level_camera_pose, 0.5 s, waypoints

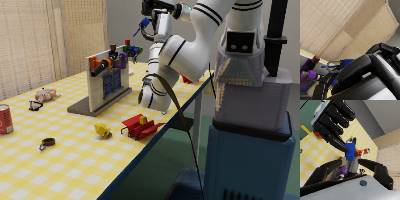R -5 53 991, -42 52 -75, -74 -67 -5, 30, tips -7 73 133, -6 126 140, -14 89 85, -32 88 81, -51 93 79. L -13 77 954, -65 -8 76, 60 -66 44, 33, tips 13 68 134, 15 124 141, 20 86 84, 37 87 77, 55 94 72. Camera 391, 0 35 93, 100 0 0
R499513498458552425426433495030t500500500i500500500m500500500r500500500l500500500 L497519489435492576560434544033t500500500i500500500m500500500r500500500l500500500

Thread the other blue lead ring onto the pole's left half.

R497516494458551424426433496033t500501500i500499500 L497519489436492576560433544000
